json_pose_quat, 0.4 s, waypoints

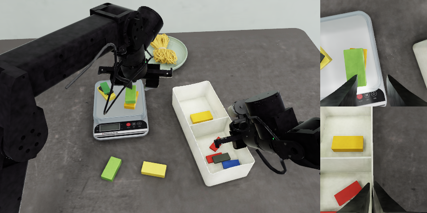R 301 -196 60, 67 12 -74, 18 -98 0, 5. L 426 36 113, 32 -6 -95, -18 -98 0, 36. Camera -73 29 609, 65 -6 -76, -10 -100 0
{"right": {"position": [0.301, -0.196, 0.060], "rotation": [0.034, -0.928, -0.083, -0.362], "gripper": 0.005}, "left": {"position": [0.426, 0.036, 0.113], "rotation": [0.016, 0.982, -0.091, 0.163], "gripper": 0.036}}

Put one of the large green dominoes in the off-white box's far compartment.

{"right": {"gripper": 0.000}, "left": {"position": [0.433, 0.063, 0.122], "rotation": [-0.001, 0.986, -0.025, 0.165], "gripper": 0.035}}
